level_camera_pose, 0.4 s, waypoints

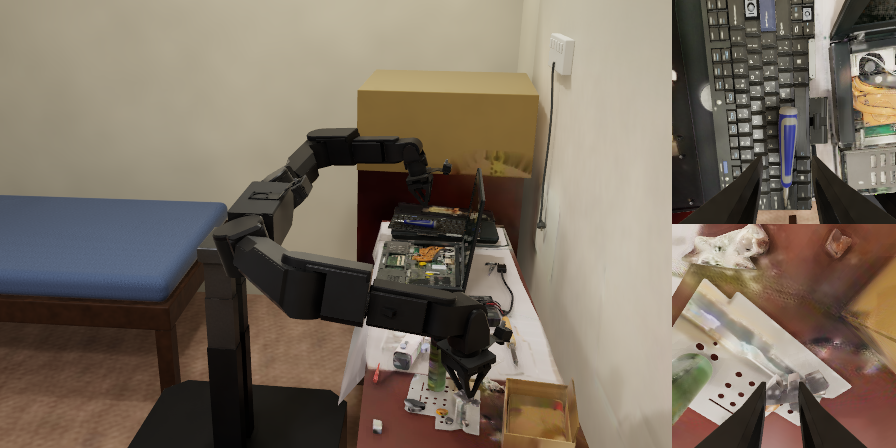R 251 757 1150, 9 99 6, 49 1 -87, 24. L 279 677 2067, 28 96 -4, -27 4 -96, 37. Base. Camera 807, 0 34 94, 100 0 0
R563689538509599506549501413024 L570669767528596496473504404037 B500500500

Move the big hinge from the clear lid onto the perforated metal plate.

R562694537508600506548501413000 L570669767528596496473504404038
